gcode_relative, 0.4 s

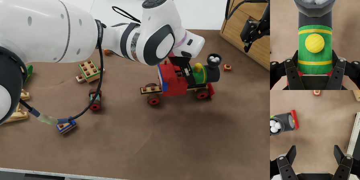R 519 -322 251, 0 -1 -100, 5 -100 1, 80. L 527 -136 103, 8 -41 -91, -98 -22 2, 67. Camera -7 -2 703, 61 9 -79, 9 -100 -4

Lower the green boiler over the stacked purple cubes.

T1 G91 G1 X0.0 Y0.0 Z0.0 A0.0 B0.0 C0.0 S79.7
T2 G91 G1 X-0.1 Y0.6 Z0.3 A0.0 B0.0 C0.0 S26.4
